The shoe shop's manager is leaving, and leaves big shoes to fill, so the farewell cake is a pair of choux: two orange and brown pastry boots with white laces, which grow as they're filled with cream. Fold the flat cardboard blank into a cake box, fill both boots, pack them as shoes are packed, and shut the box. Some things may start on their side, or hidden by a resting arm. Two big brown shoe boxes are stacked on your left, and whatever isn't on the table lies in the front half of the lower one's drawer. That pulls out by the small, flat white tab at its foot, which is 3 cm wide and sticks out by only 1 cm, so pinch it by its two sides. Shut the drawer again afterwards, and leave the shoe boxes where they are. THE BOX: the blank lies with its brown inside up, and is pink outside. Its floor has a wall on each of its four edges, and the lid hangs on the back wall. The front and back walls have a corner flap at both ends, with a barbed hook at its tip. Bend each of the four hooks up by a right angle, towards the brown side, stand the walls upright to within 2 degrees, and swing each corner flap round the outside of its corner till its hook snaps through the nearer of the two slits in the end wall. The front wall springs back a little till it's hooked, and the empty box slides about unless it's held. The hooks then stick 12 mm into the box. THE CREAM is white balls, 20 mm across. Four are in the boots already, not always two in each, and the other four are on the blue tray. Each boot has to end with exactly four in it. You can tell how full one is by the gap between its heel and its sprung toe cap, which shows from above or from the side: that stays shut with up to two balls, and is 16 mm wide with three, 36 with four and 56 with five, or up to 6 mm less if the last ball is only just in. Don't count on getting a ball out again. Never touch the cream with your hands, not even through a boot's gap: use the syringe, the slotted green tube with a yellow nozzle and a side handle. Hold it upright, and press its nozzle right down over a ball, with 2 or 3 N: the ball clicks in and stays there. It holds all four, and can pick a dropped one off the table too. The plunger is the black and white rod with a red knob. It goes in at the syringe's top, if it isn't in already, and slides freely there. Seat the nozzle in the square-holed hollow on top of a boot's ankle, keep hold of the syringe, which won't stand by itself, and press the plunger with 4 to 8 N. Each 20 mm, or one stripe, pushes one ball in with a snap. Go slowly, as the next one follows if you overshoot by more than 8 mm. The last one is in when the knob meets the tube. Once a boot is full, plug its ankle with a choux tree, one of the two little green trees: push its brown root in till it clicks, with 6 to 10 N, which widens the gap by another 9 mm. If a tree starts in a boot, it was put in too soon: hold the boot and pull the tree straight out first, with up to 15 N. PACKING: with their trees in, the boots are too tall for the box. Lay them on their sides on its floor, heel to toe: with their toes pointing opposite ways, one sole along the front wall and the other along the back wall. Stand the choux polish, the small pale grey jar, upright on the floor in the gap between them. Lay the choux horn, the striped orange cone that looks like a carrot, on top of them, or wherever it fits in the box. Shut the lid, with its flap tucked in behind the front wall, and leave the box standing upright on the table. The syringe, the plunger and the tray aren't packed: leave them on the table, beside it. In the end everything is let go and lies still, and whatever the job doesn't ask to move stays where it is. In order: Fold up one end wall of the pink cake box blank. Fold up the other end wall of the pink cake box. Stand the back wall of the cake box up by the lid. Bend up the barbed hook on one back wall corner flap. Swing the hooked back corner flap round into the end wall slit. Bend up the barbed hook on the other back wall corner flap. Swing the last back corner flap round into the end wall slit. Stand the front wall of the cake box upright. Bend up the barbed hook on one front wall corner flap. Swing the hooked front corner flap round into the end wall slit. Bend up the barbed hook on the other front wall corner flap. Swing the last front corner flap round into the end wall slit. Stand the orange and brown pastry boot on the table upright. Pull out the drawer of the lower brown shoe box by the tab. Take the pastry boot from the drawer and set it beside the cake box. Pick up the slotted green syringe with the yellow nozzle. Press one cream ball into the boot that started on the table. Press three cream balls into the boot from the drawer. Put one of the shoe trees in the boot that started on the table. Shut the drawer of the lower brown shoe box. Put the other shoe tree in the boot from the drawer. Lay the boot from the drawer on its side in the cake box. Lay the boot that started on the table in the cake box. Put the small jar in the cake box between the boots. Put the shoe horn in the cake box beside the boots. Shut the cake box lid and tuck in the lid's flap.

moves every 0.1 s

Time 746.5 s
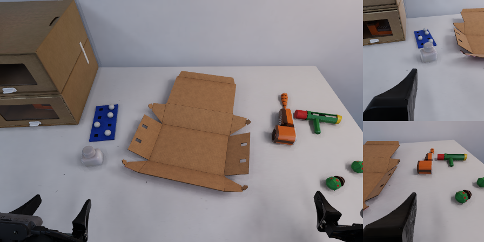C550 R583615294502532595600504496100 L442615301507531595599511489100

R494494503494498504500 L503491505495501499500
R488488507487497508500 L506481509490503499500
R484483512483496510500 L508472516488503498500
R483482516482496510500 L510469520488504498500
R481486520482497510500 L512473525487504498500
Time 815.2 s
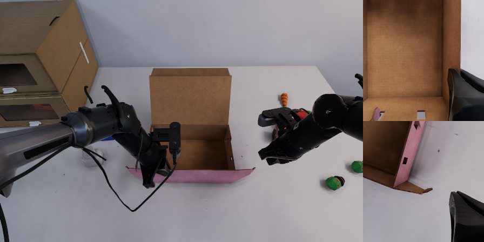C550 R556623323475595516592518535000 L494634315541591495493498400002

R496506499
R497505499
R497503499
R498502500
R498501500
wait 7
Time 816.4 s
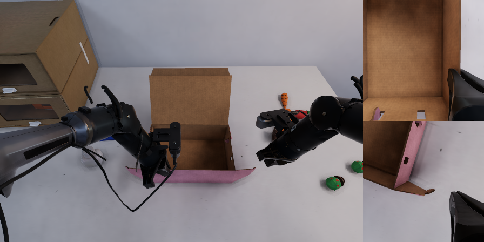C550 R555624323474595515592519534000 L494634315541591495493498400002

hold
R497512500
R494524500
R491526499
R489521499
R488511500
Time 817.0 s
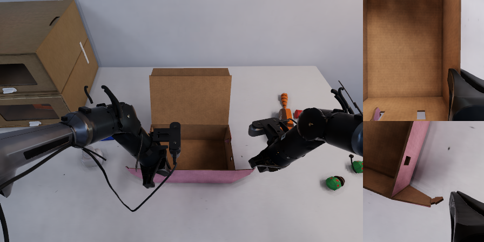C550 R552632323474595515591519536000 L494634315541591495493498400002

R487505500
R487501501
R487500502
R488499503
R489498503
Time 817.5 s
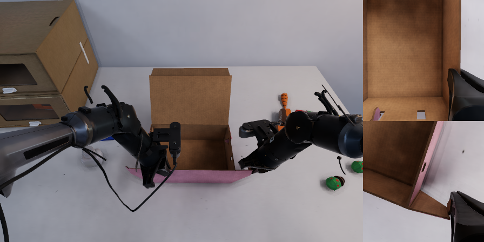C550 R546633323474595515592520534000 L494634315541591495493498400002

R502497504
R514496505
R514482504500502499500
R511468502
R504469499499505500500
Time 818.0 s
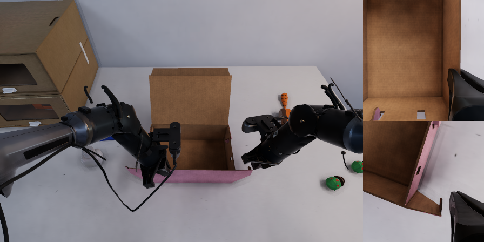C550 R548629324474595515592520533000 L494634315541591495494498400002

R501477497499508499500
R501487497499509499500
R500490499500507499500
R499491499500505499500
R499491499501505499500
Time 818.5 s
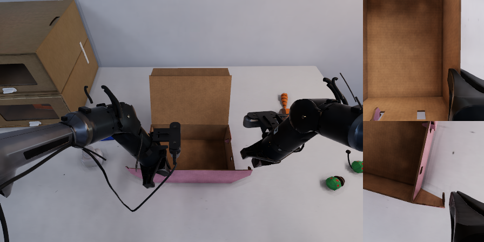C550 R547626323476596515595520524000 L494634315541591495494498400002

R499491499501506499500
R500491499500506499500
R500492500500506498500
R499492500500506498500
R498492499500508498500
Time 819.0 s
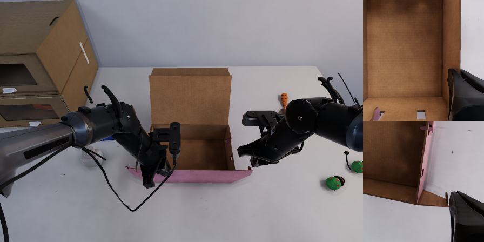C550 R546625323478596516597519515000 L494634315541591495494498400002

R497493498499510499500
R495493497498515498500
R492492496498519498500
R491492496497522497540
R491493495496523497540
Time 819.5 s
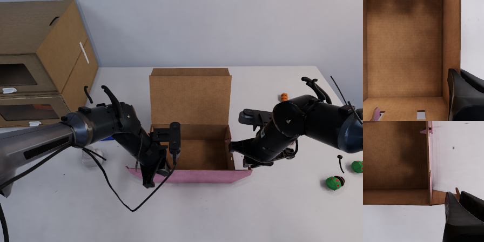C550 R541623321484597517598518493022 L494634315541591495494498400002

R491494495496524497540
R492496495496524497532
R496497497497517497518
R497497498497515497506
R498496498498514497500
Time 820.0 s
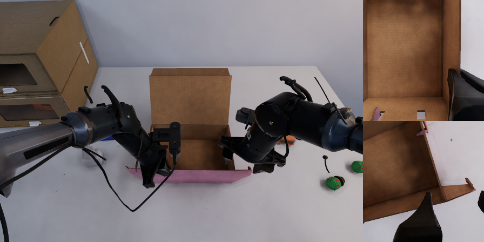C550 R536622320490598517593515467064 L494634315541591495494498400002

R497496498498515497500
R497496497498515497500
R497496498497515497500
R497496498497515497500
R499497498498511497500
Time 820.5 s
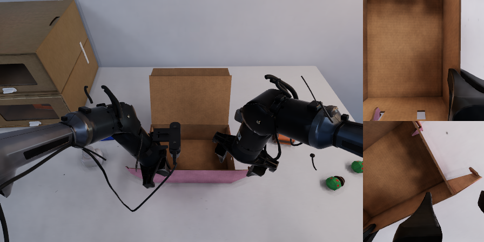C550 R532621319494599515585513449064 L494634315541591495494498400002

R502498499499507497500
R504498500500503497500
R504498501
R504497501
R505497501
R505497501
R505498501
R505498501
R505498501
R504497501
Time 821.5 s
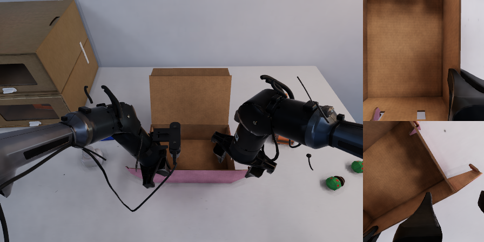C550 R532621318496599514584511446064 L494634315541591495494498400002

R504498501
R504498501
R503498501
R503498501
R503498500
R503498501
R503498501
R503498500
R503498500
R503498500
R503498501
R503499501
R502499501
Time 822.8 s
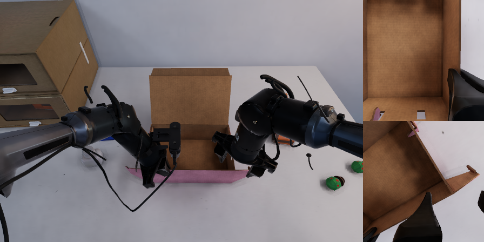C550 R532621318497599514584510446064 L494633315541591495494498400002

R501499500
R501499500
R502499501
R502508501500502500500
R503517501
R503525501
R502526502
R502520503
R503511507501498499494
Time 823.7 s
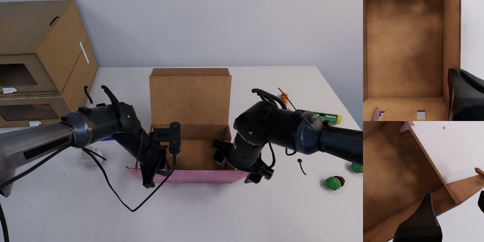C550 R533629318497599513583510446062 L494633315541591495494498400002

R504505510501495499494
R504503509501495499500
R503501510501492499492
R502499510502490499493
R502499509502486499487
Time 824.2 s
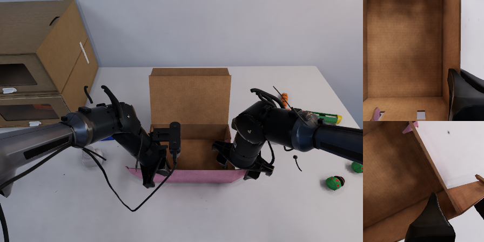C550 R534630320498599512588508454049 L494633315541591495494498400002

R502499508502484498490
R501499508502482498486
R500499508502481498490
R500498508502480498487
R500499507502480498490
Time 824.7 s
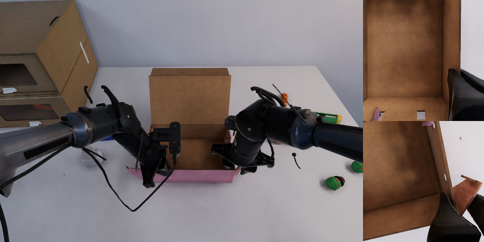C550 R534631321497599512597506477027 L494633315541591495494498400002

R500499506501481498486
R499499505501482498486
R499500504501487499488
R501500503501492499492
R502500503500496499500
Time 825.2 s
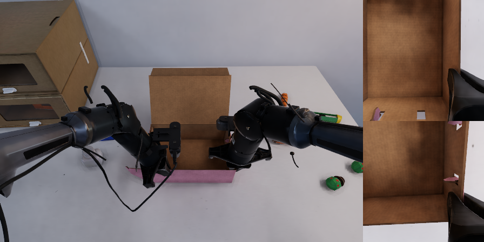C550 R533630322495599512600505497006 L494633315541591495494498400002

R502501503500498499500
R501501503500498499500
R501501503
R501501503500499499507
R501501503
